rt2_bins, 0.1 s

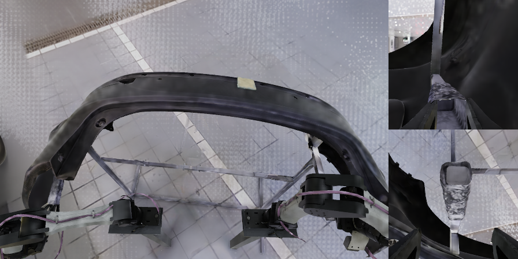R 4 -518 1222, 45 -2 -89, 8 100 1, 62. L 54 664 1067, 96 8 -28, -11 99 -10, 25. Camera -168 11 2097, 52 3 -85, 2 -100 -2

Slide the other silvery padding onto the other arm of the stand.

0 128 128 128 128 128 128 77 130 128 129 128 128 127 183
